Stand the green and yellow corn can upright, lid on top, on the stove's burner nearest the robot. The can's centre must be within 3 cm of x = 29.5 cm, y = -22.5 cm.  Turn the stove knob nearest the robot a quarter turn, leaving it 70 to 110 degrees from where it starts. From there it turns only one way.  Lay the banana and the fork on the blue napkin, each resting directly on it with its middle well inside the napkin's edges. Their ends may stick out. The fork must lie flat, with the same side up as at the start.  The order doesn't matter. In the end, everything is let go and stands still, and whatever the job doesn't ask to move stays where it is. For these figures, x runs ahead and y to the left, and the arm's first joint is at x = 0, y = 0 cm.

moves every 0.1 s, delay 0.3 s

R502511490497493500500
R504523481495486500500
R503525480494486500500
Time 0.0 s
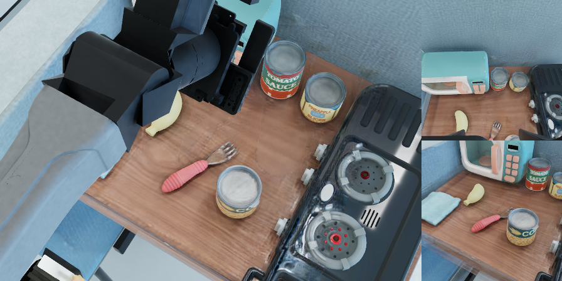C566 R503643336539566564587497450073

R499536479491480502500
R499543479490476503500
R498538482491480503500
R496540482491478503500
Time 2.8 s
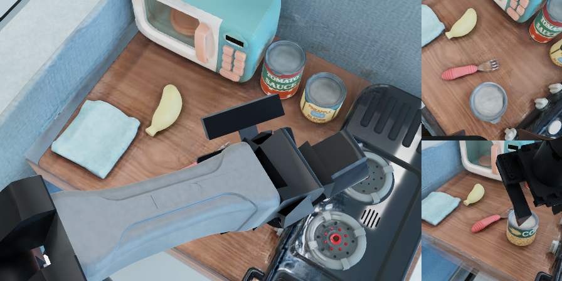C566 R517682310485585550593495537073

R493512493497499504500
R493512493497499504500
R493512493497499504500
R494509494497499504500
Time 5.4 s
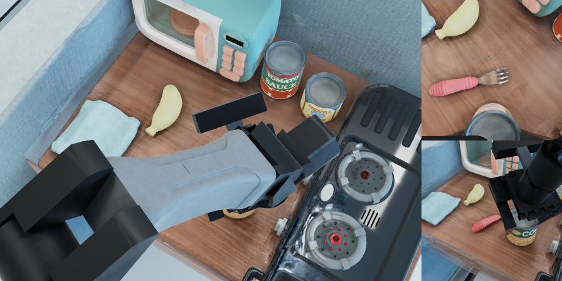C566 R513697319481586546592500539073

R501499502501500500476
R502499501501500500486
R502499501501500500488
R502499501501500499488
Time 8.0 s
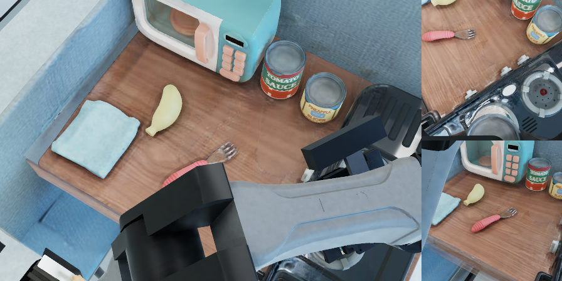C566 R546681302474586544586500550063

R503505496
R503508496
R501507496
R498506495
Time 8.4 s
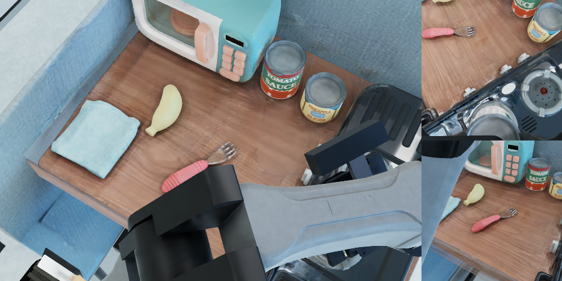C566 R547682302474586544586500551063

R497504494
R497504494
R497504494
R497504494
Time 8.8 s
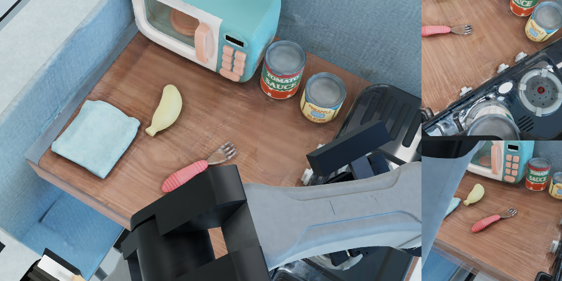C566 R548683302475586545586499552063

R498504495
R498502497
R499501499
hold
hold
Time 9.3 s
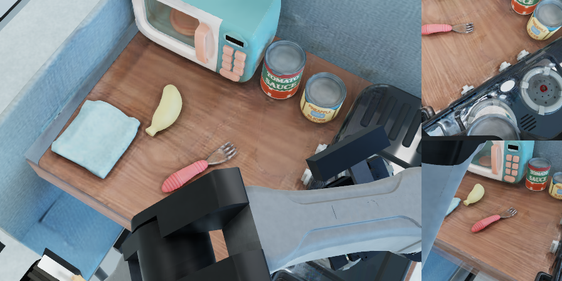C566 R547683301474586545586499552063

R500501500500500500514
R500500500500500500513
R499500500500500500510
hold
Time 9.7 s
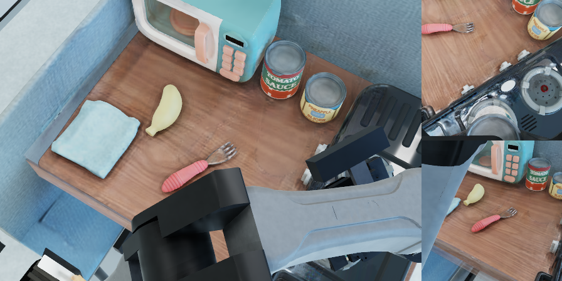C566 R547684301474586545586499552064

hold
hold
hold
hold
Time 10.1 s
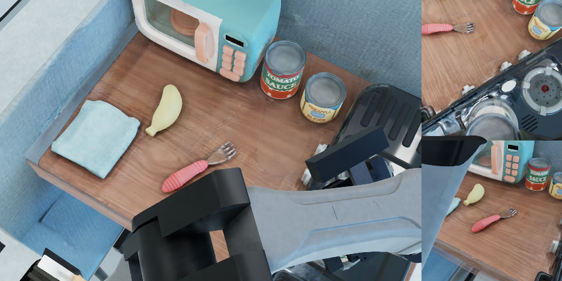C566 R547684301473586544586500552074

R498497505
R495494511
R491485520
R487476529499500499500
R482473531495497498500
R482470528492495495500
R485471520488492492500
R486474515485489491500
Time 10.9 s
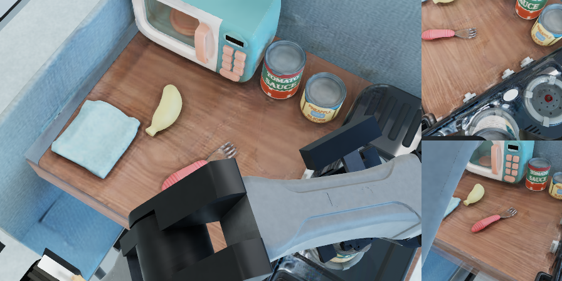C566 R542684307469586541584505554074

R487479511483488491500
R489481511482487490500
R491485509482487490500
R492489508482487490500
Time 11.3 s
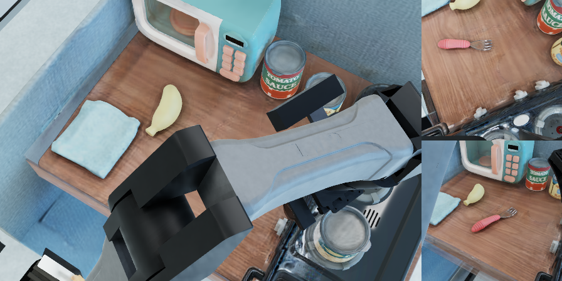C566 R534681313465591523576513564074

R493497505481487491500
R494502503480487492500
R496509500480487492500
R496513497479487494500
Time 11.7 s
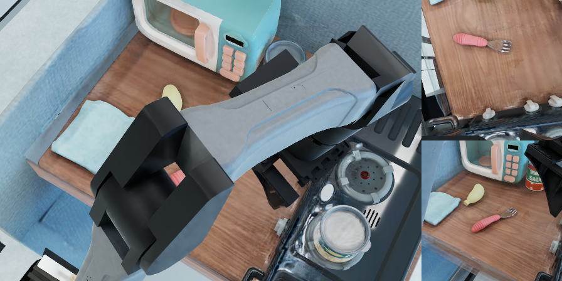C566 R528679317469595500565521573074

R496517493478487495464
R497520492477486495464
R500518492479486495479
R502514493481488495500
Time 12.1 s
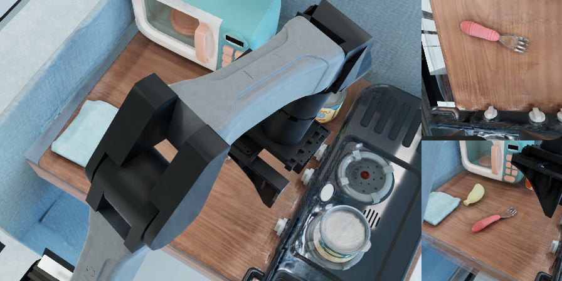C566 R526684318476594478554532578059

R504511495485490495500
R505508497488491495500
R504507498489492496500
R505506500491493496500
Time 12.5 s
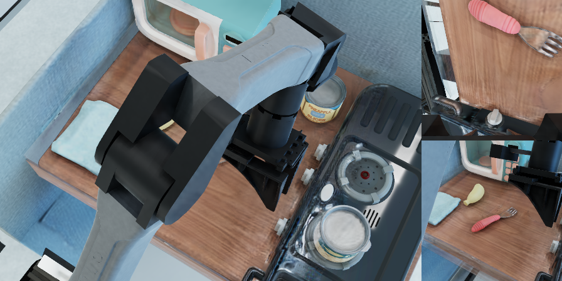C566 R525691316483588457544546577037

R504507500491493497500
R504507501492493497500
R502505502494494498500
R501503503496496498500
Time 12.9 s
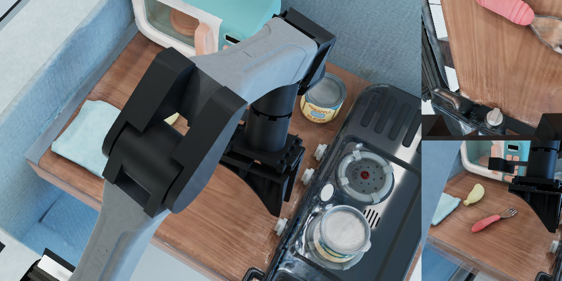C566 R526694315488584447541553574037

R500501503498497499500
R499501504
R498501504
R498501504
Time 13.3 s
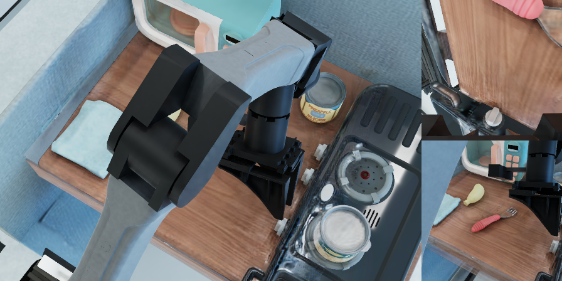C566 R527695314491581443539556573037

R498501504
R499500502
hold
hold
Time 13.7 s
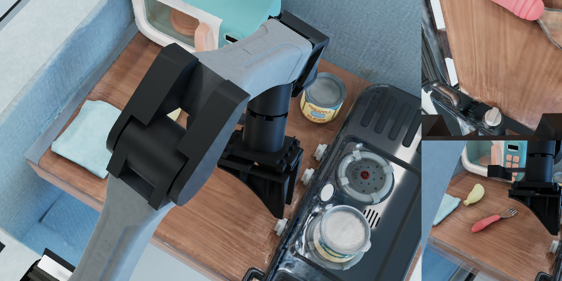C566 R527695315492581442538556574037

hold
R501506495497500501500
R501512491495500502500
R500515489493500503500
R500514487494501503500
R500511488495501503500
R501507491496501502500
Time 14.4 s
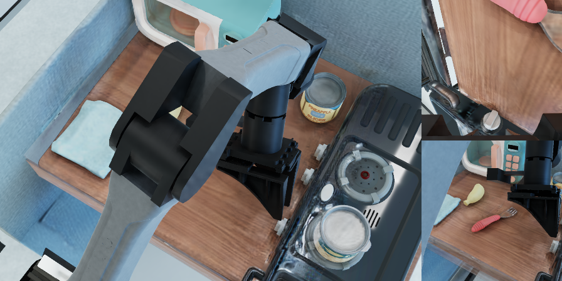C566 R526698314491578438536560571037

R501504493
R502502494
R502500494
R502500495
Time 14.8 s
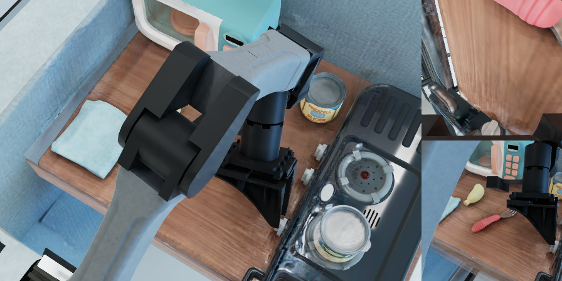C566 R526701312490575435534564569037

R501500495
R501501495
R501501496
R500500498
hold
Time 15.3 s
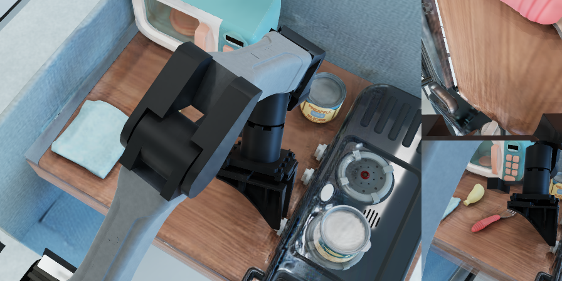C566 R526701311489575435534565568037

hold
R500500500500500500475
R499500500500500500475
R500501500500500500488
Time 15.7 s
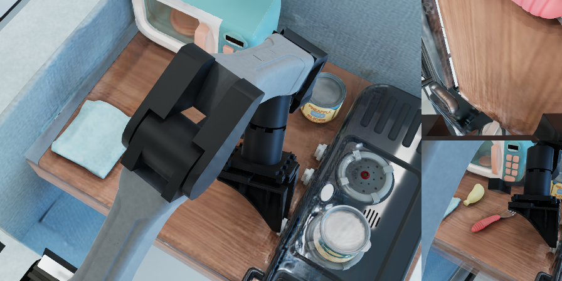C566 R526701311489575434535565568037

R500501500501500500489
R500501500501500500489
R500501500501500500489
hold
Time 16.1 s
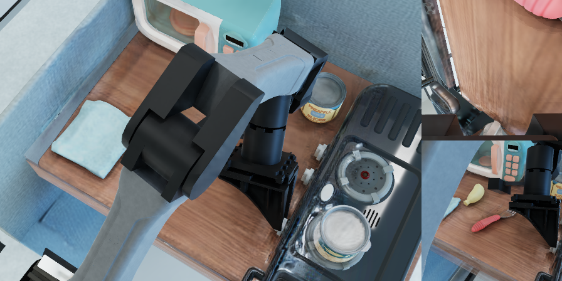C566 R526701311489574434534565568024

hold
R500501501503500499490
R500501501505500498490
R500501501509500496490
R500500500511500495490
R499500500515500493490
R499500500517501492490
R499500500519501492490
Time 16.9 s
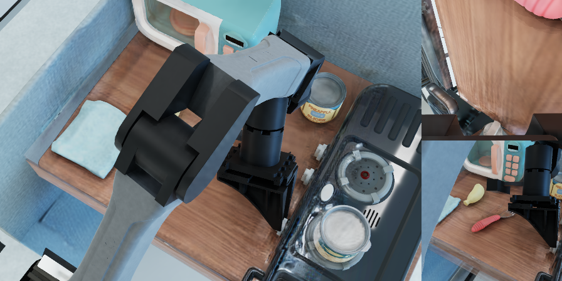C566 R526701311493579439537559572024

R499500500520501493490
R500499500520501493490
R500499500520501494490
R500499500520500494490
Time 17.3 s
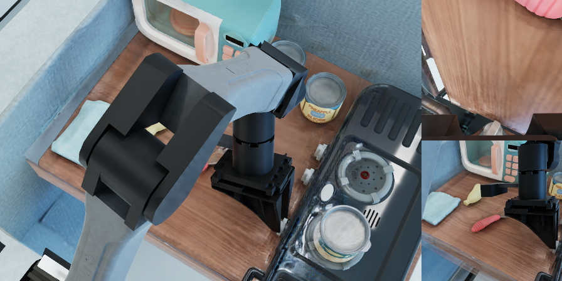C566 R526700311505589455542539582024

R499499501520500493490
R499499501520500493490
R500499501520500493490
R500499501520499493490
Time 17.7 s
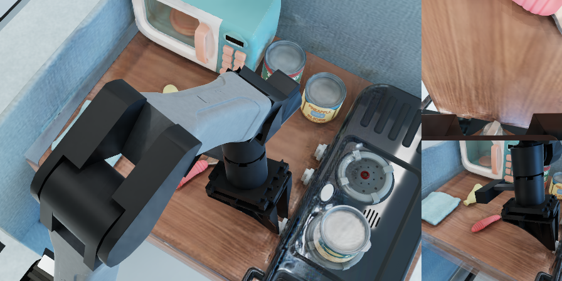C566 R526699310515596476546515588024

R499499501520499493490
R500499501519499493490
R500499501519499493490
R500499501519499492490
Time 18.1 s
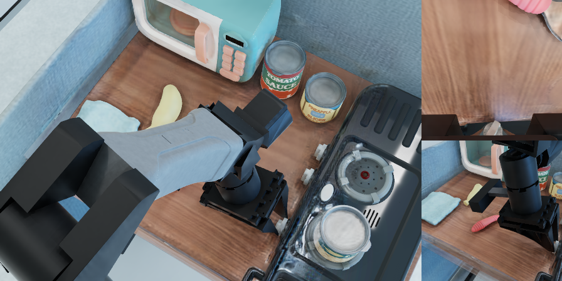C566 R526698310526596497546490588024

R500499501519499492490
R500499501519498492490
R500499501518498492490
R500499501518498492490
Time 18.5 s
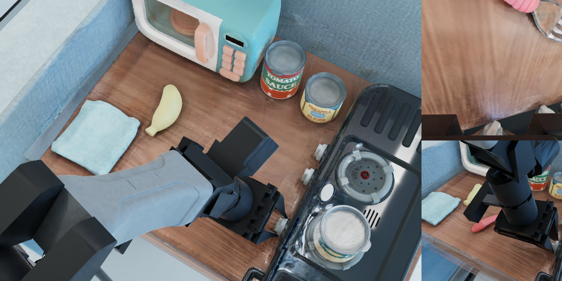C566 R525698309537591518544466583024

R500499501518498492490
R500499502517498493490
R500499502515498493490
R500499502512498495490
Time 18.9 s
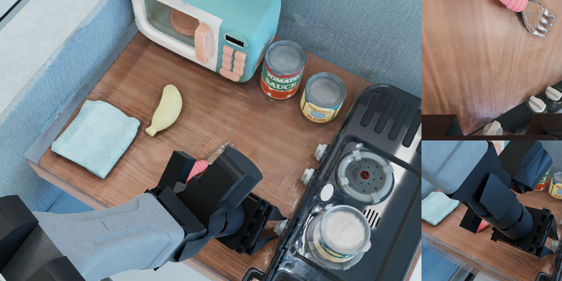C566 R525697308547580537538444573024

R500499502510498496490
R500499502506499498490
R500499502503499499490
R501499502
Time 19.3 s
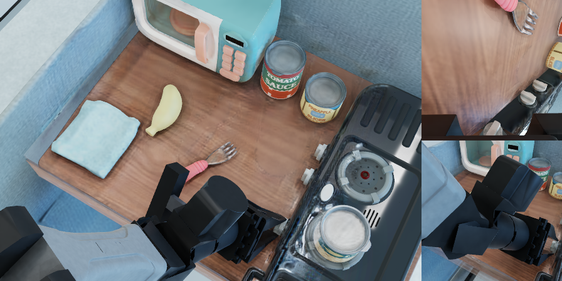C566 R525697308553569549533430563024

R501499501
hold
hold
R501499501
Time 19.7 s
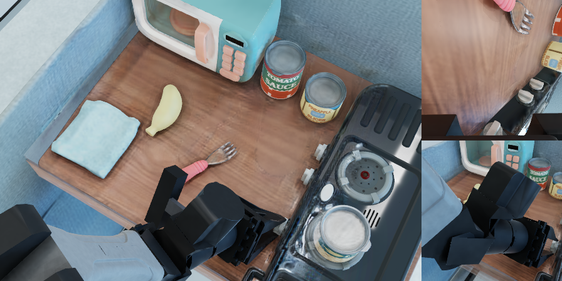C566 R524697308554567550532428562024

R501499501
R501499501
R501499501
hold
R501499501
R501498501
R501498501500499500514
R501498501
R500499501500500500510
R500499501
hold
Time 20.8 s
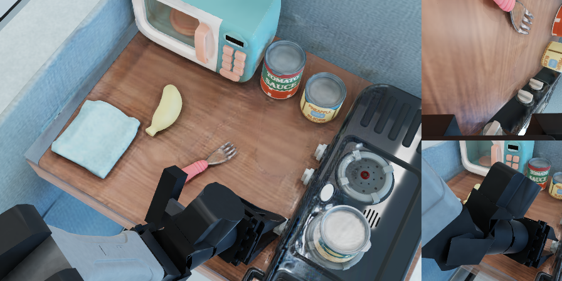C566 R524697308554567551531428562038

R500498501
R501497501
R501497502
R494496506
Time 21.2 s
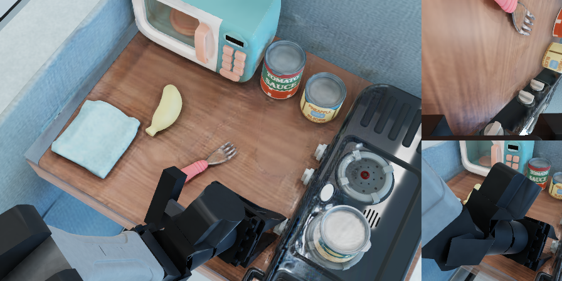C566 R524697307553568551532429563035

R487496510
R475493513502501498500
R467491511502502498500
R473492505504510503500
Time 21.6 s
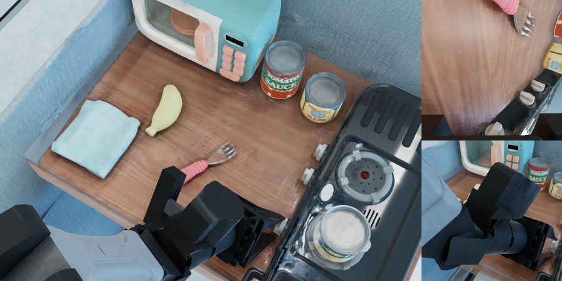C566 R523697309553568551531429563035

R486491500507519507500
R494488500509525509500
R499480507513527508500
R500475511515527507500
